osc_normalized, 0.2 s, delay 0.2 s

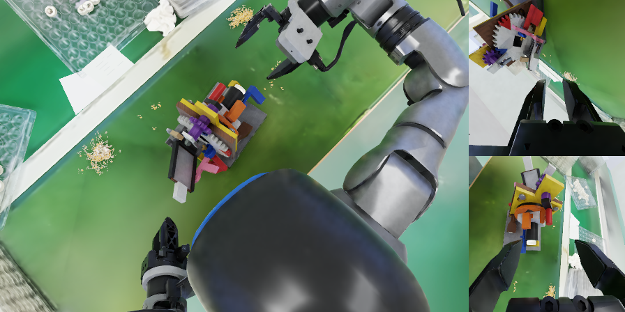R 257 -197 218, 21 76 -62, 86 16 48, 70. L 169 99 151, 65 -44 -62, -11 75 -65, 22. Camera 91 14 765, 14 -13 -98, -69 -72 0

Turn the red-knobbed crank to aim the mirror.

[0.000, -0.014, 0.011, -0.006, -0.006, -0.001, -0.72, 0.000, 0.000, 0.000, 0.000, 0.000, 0.000, 0.46]
